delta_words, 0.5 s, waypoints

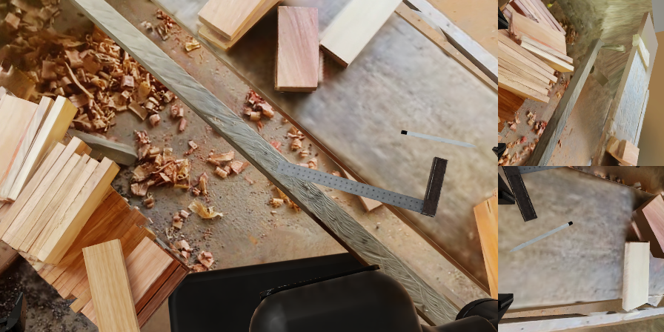R 432 851 252, -36 86 36, 64 -6 77, 85. L -389 828 5, 9 57 82, 99 2 -12, 105. Camera 1010, 0 98 22, 100 0 0

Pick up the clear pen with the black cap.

R left 28 down 97 away 24 tipnear 9 ccw 28 tipright 10 close 41
